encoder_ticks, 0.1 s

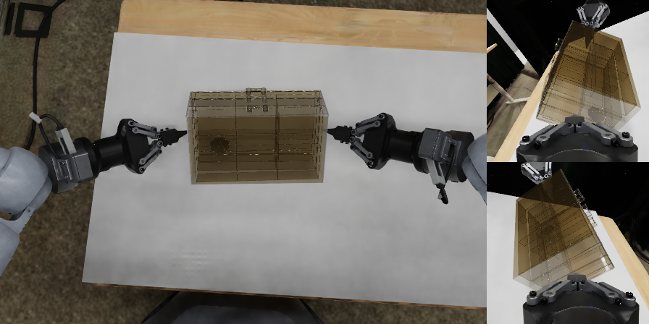R joints -49 40 -4 88 11 7 -50, 449 -140 107, 30 77 -56, 95 -17 28, 0. L joints 68 -50 -13 -95 4 -12 39, 432 104 107, 44 -77 -46, -88 -25 -41, 0. Camera 158 -14 1013, 24 2 -97, 6 -100 0
1487,2501,2004,3046,2178,2133,1478,0,2821,1480,1895,969,2095,1908,2494,0

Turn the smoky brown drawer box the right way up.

1443,2491,2009,3095,2109,2223,1560,0,2846,1471,1899,956,2179,1808,2419,0
